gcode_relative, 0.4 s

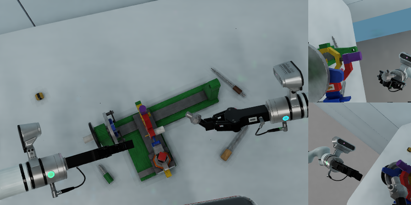R 267 -126 188, 10 98 -18, 58 -20 -79, 13. L 262 72 221, 8 -96 -27, -16 -28 95, 23. Camera 112 49 1063, 26 -7 -96, -26 -97 0

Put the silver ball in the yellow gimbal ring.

T1 G91 G1 X0.4 Y0.1 Z0.0 A0.0 B0.0 C0.0 S0.0
T2 G91 G1 X-20.7 Y37.7 Z19.4 A13.8 B7.1 C3.7 S23.0
